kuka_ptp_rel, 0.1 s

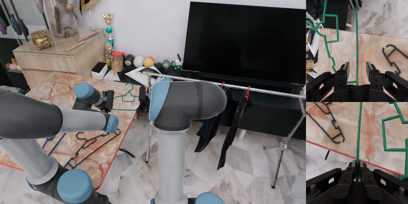R joints -168 -65 108 -147 -56 -88, 548 140 876, 9 59 -80, 96 16 23, 6. L joints -191 -95 139 -170 -89 75, 485 295 935, 57 -9 -81, -82 -9 -57, 33. Camera -327 -107 1710, 75 14 -65, 18 -98 0

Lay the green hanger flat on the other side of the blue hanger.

R: GRIP(0.0)
L: PTP_REL {A1 0.06, A2 1.05, A3 -0.30, A4 -0.45, A5 -0.13, A6 0.03}
L: GRIP(33.4)
